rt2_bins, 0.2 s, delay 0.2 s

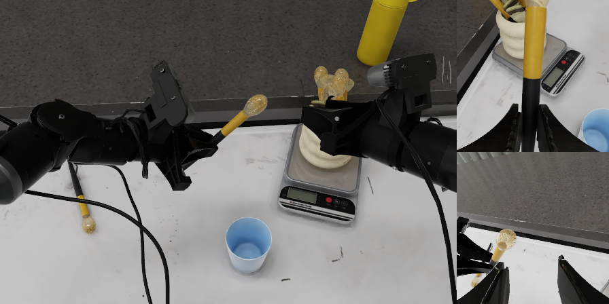R 362 -138 308, 72 59 -36, 49 -81 -33, 38. L 387 12 214, 32 -75 -58, -94 -33 -9, 12. Camera 8 -8 717, 59 -2 -81, -4 -100 0

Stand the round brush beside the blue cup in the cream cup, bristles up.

0 128 131 131 135 129 125 158 126 121 131 124 128 125 255
